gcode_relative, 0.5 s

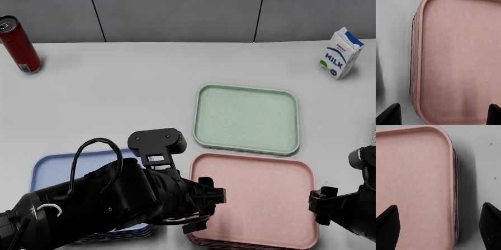R 198 -239 156, 50 15 -85, -10 -97 -23, 59. L 201 -7 165, 27 -28 -92, -6 -96 27, 59. Camera 16 -11 724, 50 1 -87, -1 -100 -1

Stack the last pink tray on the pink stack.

T1 G91 G1 X-0.2 Y-0.5 Z0.0 A0.0 B0.0 C0.0 S60.2
T2 G91 G1 X0.2 Y-0.5 Z-0.1 A0.0 B0.0 C0.0 S60.1
